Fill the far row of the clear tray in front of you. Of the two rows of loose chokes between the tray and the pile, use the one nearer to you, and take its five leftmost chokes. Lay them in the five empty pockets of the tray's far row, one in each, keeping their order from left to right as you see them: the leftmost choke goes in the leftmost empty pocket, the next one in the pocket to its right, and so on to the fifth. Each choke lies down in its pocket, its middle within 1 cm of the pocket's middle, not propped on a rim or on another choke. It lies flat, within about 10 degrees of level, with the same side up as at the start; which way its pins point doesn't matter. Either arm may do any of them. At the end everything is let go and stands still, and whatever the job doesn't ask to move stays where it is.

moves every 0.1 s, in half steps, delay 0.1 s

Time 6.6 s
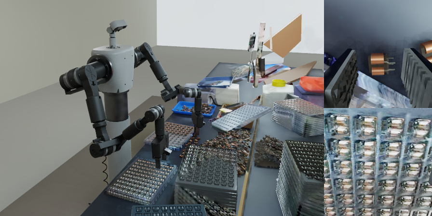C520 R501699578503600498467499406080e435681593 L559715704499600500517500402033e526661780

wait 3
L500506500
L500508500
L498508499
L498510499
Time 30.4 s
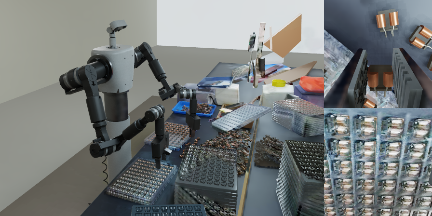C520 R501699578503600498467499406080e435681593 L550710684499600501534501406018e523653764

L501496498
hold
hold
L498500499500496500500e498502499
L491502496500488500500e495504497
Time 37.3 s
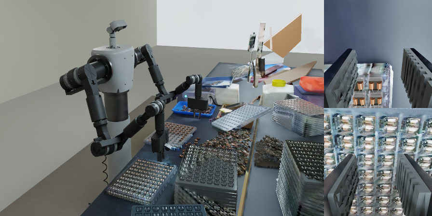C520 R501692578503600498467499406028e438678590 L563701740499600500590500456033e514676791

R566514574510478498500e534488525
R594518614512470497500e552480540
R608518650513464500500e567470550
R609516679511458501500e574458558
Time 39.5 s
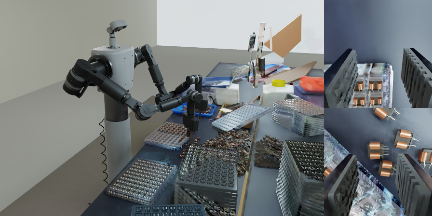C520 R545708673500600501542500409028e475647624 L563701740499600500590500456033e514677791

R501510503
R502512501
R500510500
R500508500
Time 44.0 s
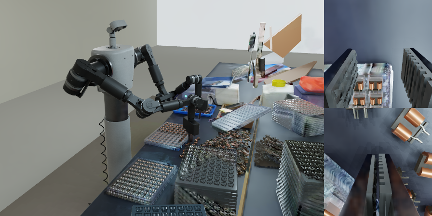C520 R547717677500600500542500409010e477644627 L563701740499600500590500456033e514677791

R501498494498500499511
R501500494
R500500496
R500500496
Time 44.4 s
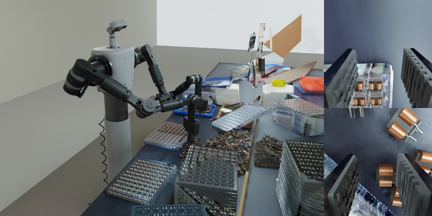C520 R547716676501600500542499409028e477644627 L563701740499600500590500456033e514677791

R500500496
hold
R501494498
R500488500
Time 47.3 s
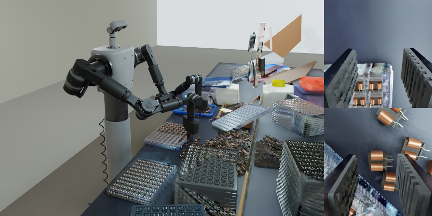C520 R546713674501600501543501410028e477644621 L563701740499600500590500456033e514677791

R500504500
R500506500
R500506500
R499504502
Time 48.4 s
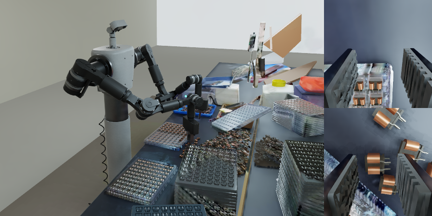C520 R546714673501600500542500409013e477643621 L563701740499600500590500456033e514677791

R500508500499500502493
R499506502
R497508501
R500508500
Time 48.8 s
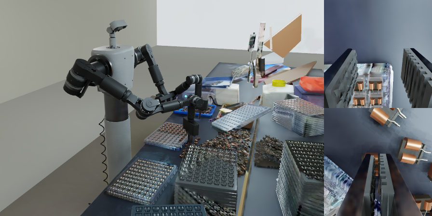C520 R546716673500600500542500409004e477643622 L563701740499600500590500456033e514677791

R500508500
R500508500
R499506502
R499504502
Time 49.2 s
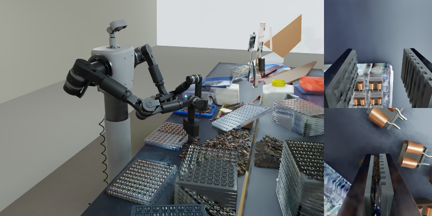C520 R546717673500600500541500409004e477643622 L563701740499600500590500456033e514677791

R500502504
R501502507
R501500512
R503500512
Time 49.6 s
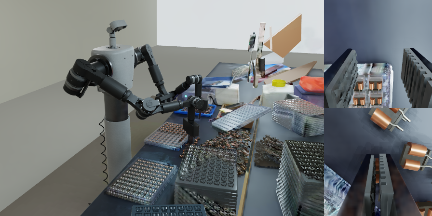C520 R547717673500600499542499409004e477643623 L563701740499600500590500456033e514677791

R503500512
R503500512
R503500512
R503500512
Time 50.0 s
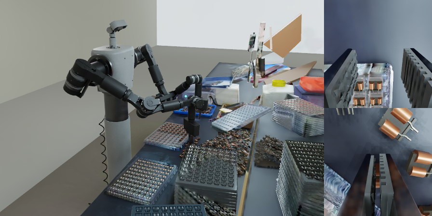C520 R547717676500600499541499409004e477642626 L563701740499600500590500456033e514677791

R500500509
R499500506
R500492504
R499484502
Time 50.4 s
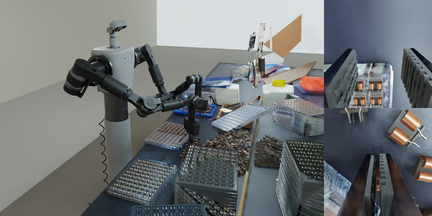C520 R547717677500600500542500409004e478642627 L563701740499600500590500456033e514677791

R501488498500502500526
R501496494500504500526
R501500494500504500511
R501502494
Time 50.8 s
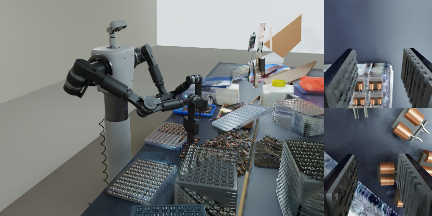C520 R547717677500600500540500408030e478642627 L563701740499600500590500456033e514677791

R501500494
R500500496500504500500
R500500496
Re503494488
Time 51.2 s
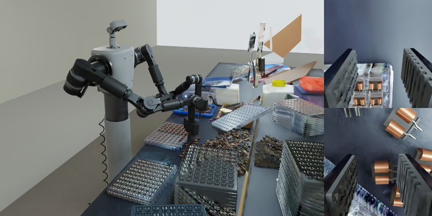C520 R547717676500600499539500408030e478642626 L563701740499600500590500456033e514677791

R499494497e503492488
R502486496
R501492498
hold
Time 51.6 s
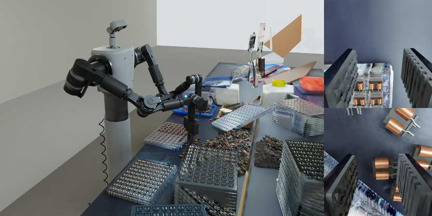C520 R547715676499600500538500408030e478641625 L563701740499600500590500456033e514677791

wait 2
R501502498
R499506497501498498500
R499504497
R499504497
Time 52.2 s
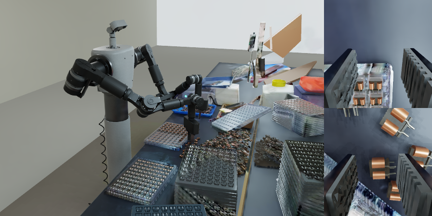C520 R547715675501600500538500408030e478641624 L563701740499600500590500456033e514677791

R499506497500498500500
R499506497
R499504497
R500504500500498500500
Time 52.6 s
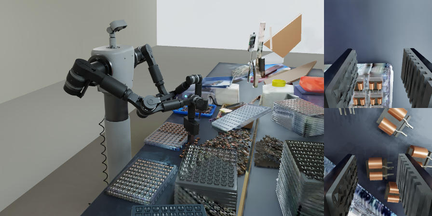C520 R547716675500600500539500408030e478641624 L563701740499600500590500456033e514677791

R500506500
R500504500
R498504499500498500500
R500506500
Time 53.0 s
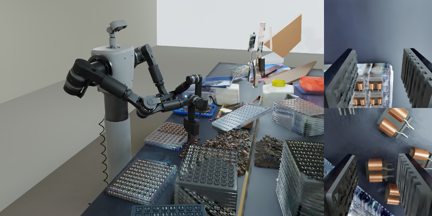C520 R547716675501600500540500408030e478642623 L563701740499600500590500456033e514677791

R500506500
R500504500
R500504500
R500506500
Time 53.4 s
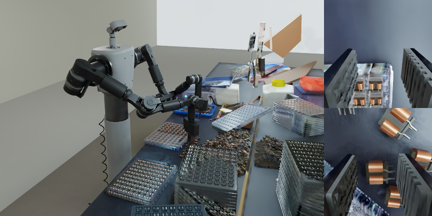C520 R547717675501600500541500409030e477642623 L563701740499600500590500456033e514677791

R500506500
R500506500
hold
hold
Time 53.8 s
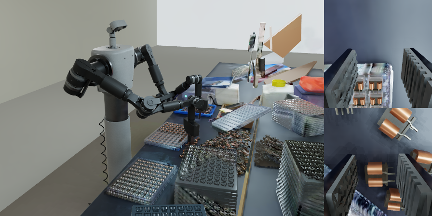C520 R547718675501600500541500409030e477642624 L563701740499600500590500456033e514677791

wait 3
R498492499
R498482499
R502476501
R502476501
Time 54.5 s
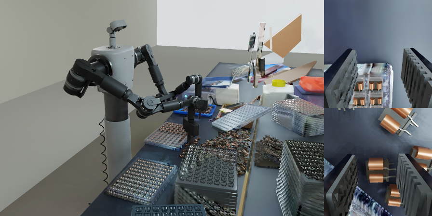C520 R546716675500600500541500409030e478642623 L563701740499600500590500456033e514677791

R502476501
R503478499
R500486500500496500500
R500494500
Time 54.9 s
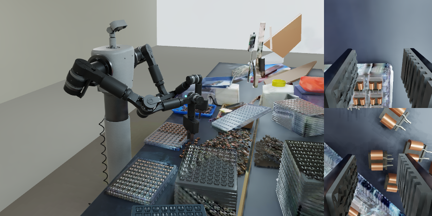C520 R546712675500600500542500409030e478641623 L563701740499600500590500456033e514677791

R500502500
R500508500
R500510500
R500508500
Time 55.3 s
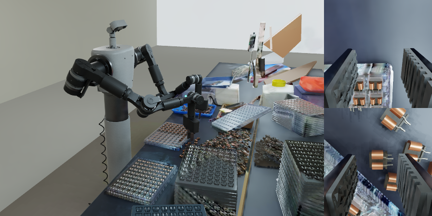C520 R547712675500600500543500410030e478640622 L563701740499600500590500456033e514677791

R500506500
R500506500
R500506500
R499506502
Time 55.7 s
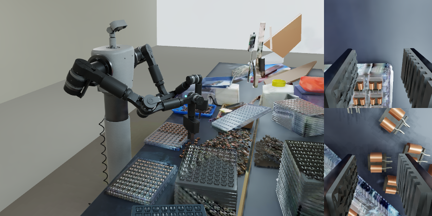C520 R547713675501600500542500409030e478641623 L563701740499600500590500456033e514677791

R500506500
R498506499
R498504499
R500504500
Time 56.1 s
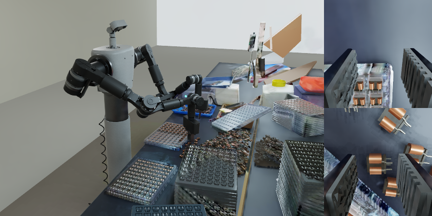C520 R547714675500600500542500409030e478641623 L563701740499600500590500456033e514677791

R500506500
R500506500
R500506500
R500504500
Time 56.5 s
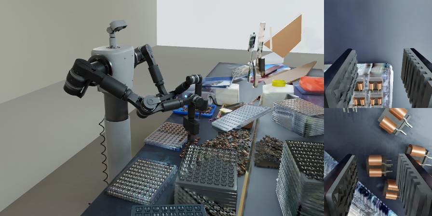C520 R547715675501600500542500409030e478641623 L563701740499600500590500456033e514677791

R499504502
hold
hold
hold
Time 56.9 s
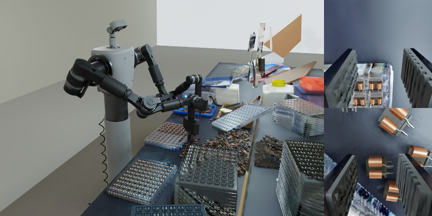C520 R547715675501600500542500409030e478642623 L563701740499600500590500456033e514677791

hold
R500504500
R500506500
R499506502
hold
R500502500
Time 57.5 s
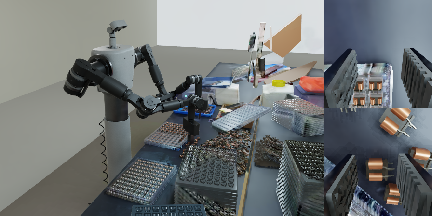C520 R547716675501600500542500409030e478642623 L563701740499600500590500456033e514677791

R500504500500498500500
R500506500
R500506500
hold
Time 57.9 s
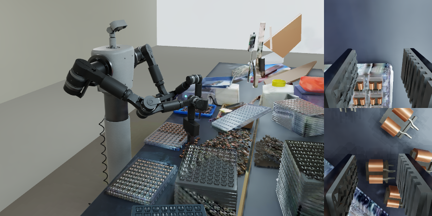C520 R547717675501600500543500410030e477642623 L563701740499600500590500456033e514677791

R500502500
R500504500
R500506500
R500506500
R500504500
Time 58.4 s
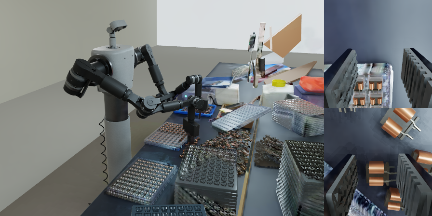C520 R547718676501600501543500410030e477642624 L563701740499600500590500456033e514677791

hold
hold
hold
hold
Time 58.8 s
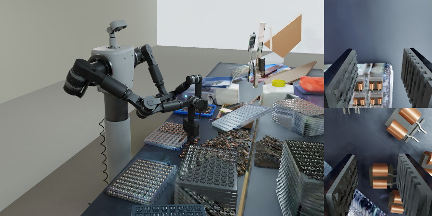C520 R547718676501600501543500410030e477642624 L563701740499600500590500456033e514677791

hold
R500502500500500500485
R500502500500500500485
R500500500500500500494
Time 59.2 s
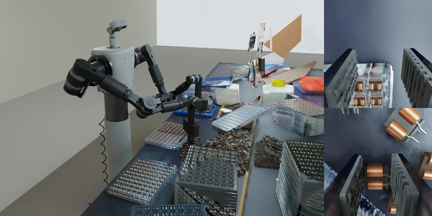C520 R547718676501600501543500410020e477642624 L563701740499600500590500456033e514677791

R500500500500500500495
R500500500500500500495
R500500500500500500505
R500494500
R500488500
R500486500
R500486500
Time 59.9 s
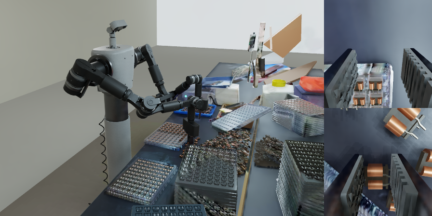C520 R546718676500600500543500410020e477642624 L563701740499600500590500456033e514677791

R502486501
R503484499
R501482498
R500480500
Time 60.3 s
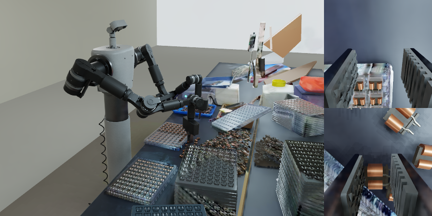C520 R546715675500600500544500410020e478641623 L563701740499600500590500456033e514677791

R501480498
R503480499
R502480501
R500480500
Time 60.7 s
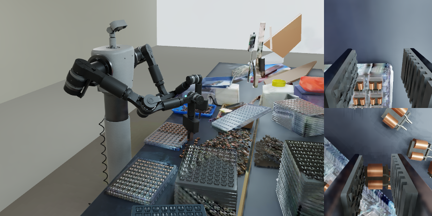C520 R546711675500600500544500410020e478640622 L563701740499600500590500456033e514677791

R501488498
R503496499
hold
hold
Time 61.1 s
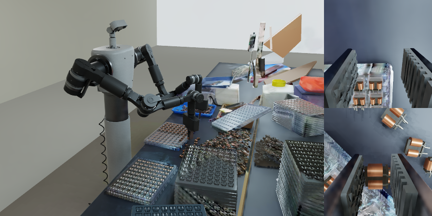C520 R546709675500600500544500410020e479639622 L563701740499600500590500456033e514677791

hold
R498500499500502500500e499502497
R494500499500510500500e496506494
R488500497500520500500e493512488
R482502491500528500500e491518482
R477504489502534501500e487522476
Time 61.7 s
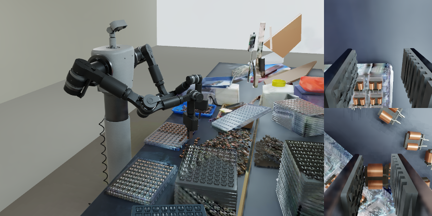C520 R544708675500600500530500405020e478641620 L563701740499600500590500456033e514677791

R473506487500538500500e486524473
R472506484500540500500e484526474
R468506484500542500500e482528473
R466506483500544500500e480526473
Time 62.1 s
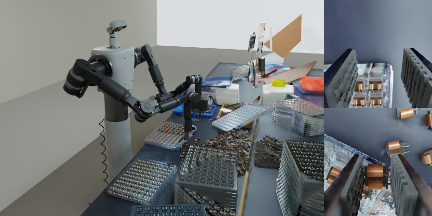C520 R539709672500600500503500400020e475645615 L563701740499600500590500456033e514677791

R468504484500542500500e480524473
R468504483500540500500e481524475
R469504485500536500500e482522478
R473504487500528500500e485518481
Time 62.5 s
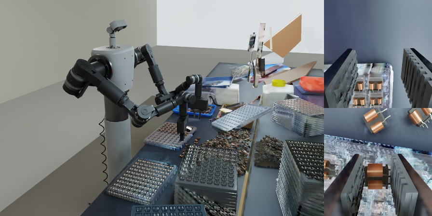C520 R532709669501600500471500404020e471650610 L563701740499600500590500456033e514677791

R480504490500520500500e489512486
R489502495500512500500e495506493
R495502497e498502499
R498500499
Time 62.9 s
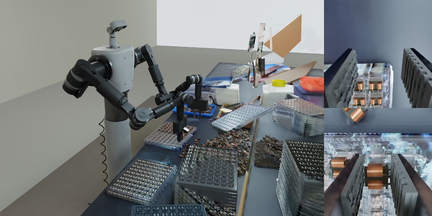C520 R529710668501600500459501409020e469653607 L563701740499600500590500456033e514677791

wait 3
R500502500
R501506498
R501506498
R498504499
R500504500
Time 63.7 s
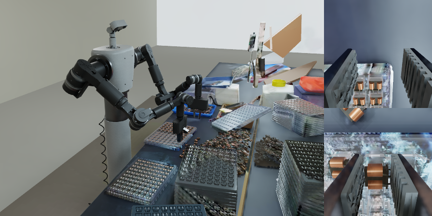C520 R529710668501600500458501409020e469653607 L563701740499600500590500456033e514677791

R500506500
R500506500
R500506500
hold
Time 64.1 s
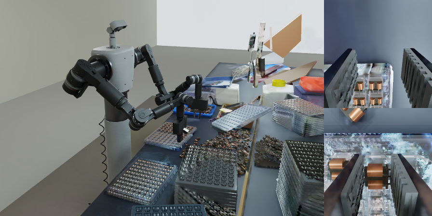C520 R529711668501600501458501409020e469653607 L563701740499600500590500456033e514677791

R500502500
R500504500
R500506500
R500506500
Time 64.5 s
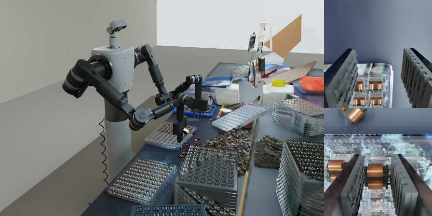C520 R529711668501600501458501409020e469653607 L563701740499600500590500456033e514677791

hold
hold
hold
hold
R500500500499500502514
